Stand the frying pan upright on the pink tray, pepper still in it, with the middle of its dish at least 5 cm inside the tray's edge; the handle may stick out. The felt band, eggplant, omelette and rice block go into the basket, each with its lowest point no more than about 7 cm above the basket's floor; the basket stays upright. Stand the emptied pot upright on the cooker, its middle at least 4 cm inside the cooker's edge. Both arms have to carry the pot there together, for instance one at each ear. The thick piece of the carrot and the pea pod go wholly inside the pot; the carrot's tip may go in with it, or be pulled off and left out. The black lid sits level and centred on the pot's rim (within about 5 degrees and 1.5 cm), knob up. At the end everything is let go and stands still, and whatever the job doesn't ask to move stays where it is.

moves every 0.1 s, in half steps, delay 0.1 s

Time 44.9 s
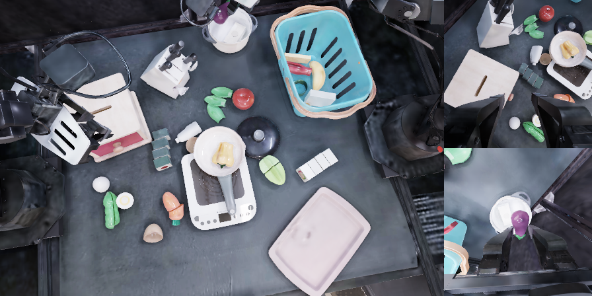C575 R502644371491599514424484563029 L447618290531589533425502566037

R589432435496522496500
R599440431496524493500
R604450427496524493500
R605456423498524494500
R604472427498524494500
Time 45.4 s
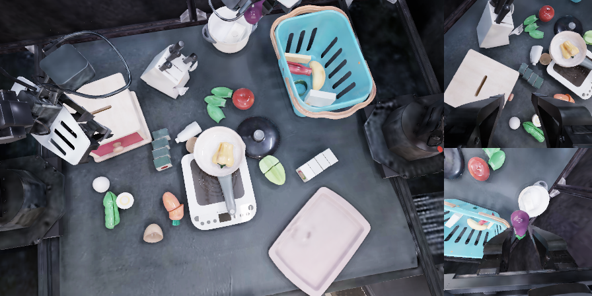C575 R521627357494599513436486576029 L447618290531589533425502566037

R598486432498524494500
R587508442498522494500
R578524447499520493500
R576562447499518493500
R576594447498518494500
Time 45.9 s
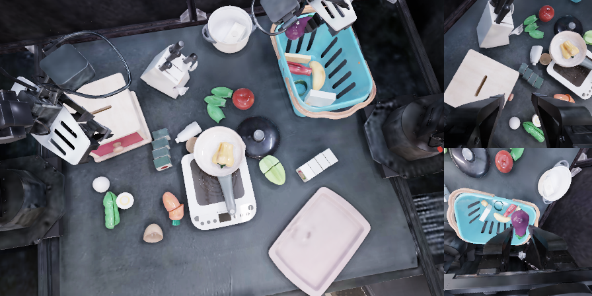C575 R540623342496599514451486586029 L447618290531589533425502566037

R558628460496514493500
R541646474496510493500
R523646487498506491500
R513638494498502491500
R510616496498500491500
